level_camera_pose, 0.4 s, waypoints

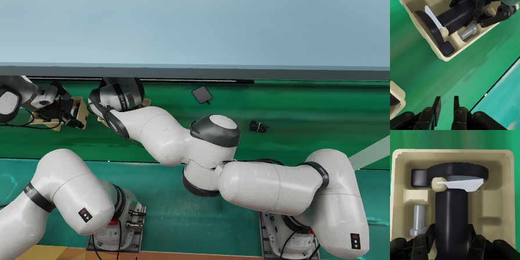R -351 860 537, -21 98 3, 12 0 99, 51. L -513 787 438, 35 94 -1, 69 -27 -67, 23. Camera 931, -2 89 46, 100 3 0
R412715384479598503512500599051 L372697359535594499569473433023

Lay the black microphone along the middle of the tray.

R411715385479598503511500599065
